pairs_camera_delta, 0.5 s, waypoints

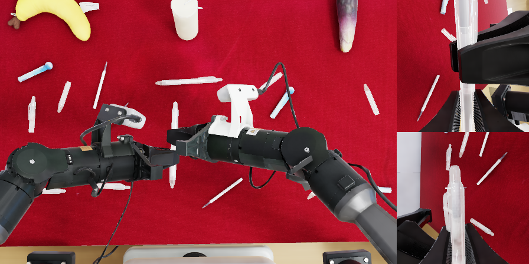R -36 6 643, -83 -11 55, 56 -10 82, 10. L -49 41 646, 82 -5 58, 58 15 -80, 10. Camera 853, -1 -5 -100

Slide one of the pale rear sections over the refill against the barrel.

R: position x=+0 y=-2 z=+0 rotation rx=-0.4 ry=-0.6 rz=-0.1 grip=+16 | L: position x=+0 y=-2 z=+0 rotation rx=+0.3 ry=-0.5 rz=-0.2 grip=-10
